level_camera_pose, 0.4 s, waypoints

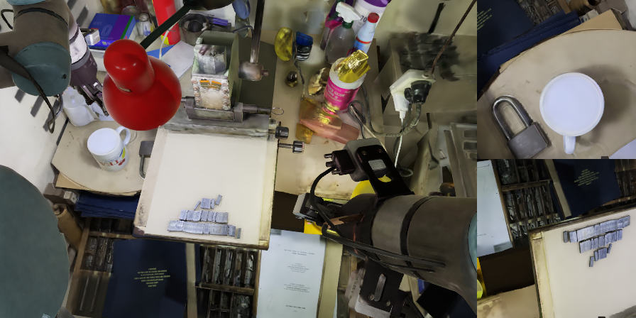R 116 490 165, -28 87 40, -89 -39 23, 45. L -320 644 481, -1 100 3, -83 -3 56, 48. Camera 877, 0 88 47, 100 0 0
R529622291472587540411461523045 L420661370499600503417497556048

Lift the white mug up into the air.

L422678377497600500419498559048
